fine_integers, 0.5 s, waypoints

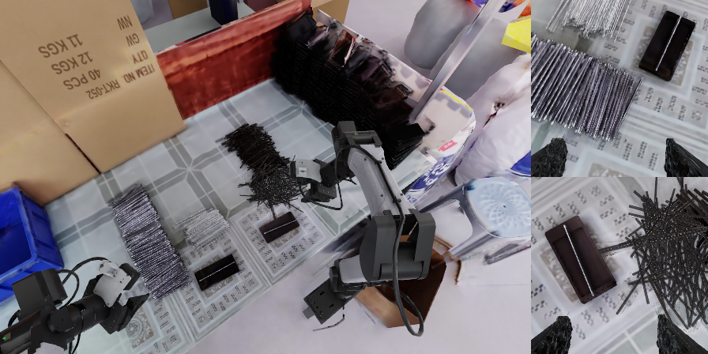R 253 -324 152, 30 44 -85, 81 -58 -1, 55. L 273 168 168, 19 -58 -80, -95 -33 1, 62. Camera 9 -16 861, 42 -30 -86, -57 -82 0
25292,-32438,15157,-24813,-12722,-7052,5505,27254,16824,16784,21715,-15395,7212,6187

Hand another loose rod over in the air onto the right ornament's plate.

25165,-32528,15516,-24975,-12693,-7083,5621,27254,16825,16780,21715,-15387,7226,6240
